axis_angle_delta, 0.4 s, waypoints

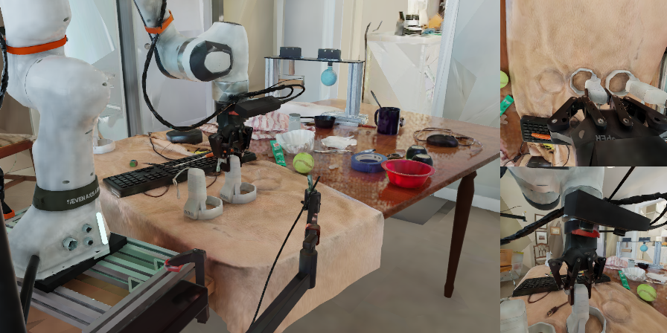R 360 -168 104, 0 0 -100, -98 21 0, 37. Camera -578 -729 492, 83 45 -34, 48 -88 0

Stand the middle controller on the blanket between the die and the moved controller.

position: 0.2 2.0 7.8; rotation: 0.21 0.93 -0.30 0.1; gripper: 0.0
